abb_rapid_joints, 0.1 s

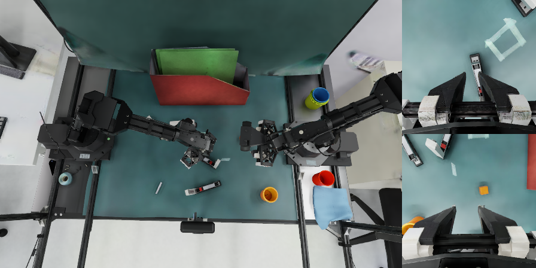R joints 23 -23 38 -15 64 32, -57 -199 177, 13 27 -95, 99 -9 11, 37. L joints -9 30 -11 3 78 -148, -66 10 73, 7 15 -99, 74 -67 -5, 20. Camera -268 -2 975, 30 -1 -95, 2 -100 1
T_ROB_R: MoveAbsJ [22.9,-23.3,38.4,-15.1,64.1,31.7], vmax, fine, tool0;
T_ROB_R: g_MoveTo 37.1;
T_ROB_L: MoveAbsJ [-9.3,30.5,-10.8,3.0,78.4,-147.8], vmax, fine, tool0;
T_ROB_L: g_MoveTo 19.9;

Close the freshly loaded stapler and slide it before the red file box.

T_ROB_R: MoveAbsJ [31.2,-14.3,35.7,-28.0,59.3,55.7], vmax, fine, tool0;
T_ROB_R: g_MoveTo 37.8;
T_ROB_L: MoveAbsJ [-9.2,21.5,-1.5,2.8,77.4,-126.1], vmax, fine, tool0;
T_ROB_L: g_MoveTo 19.1;
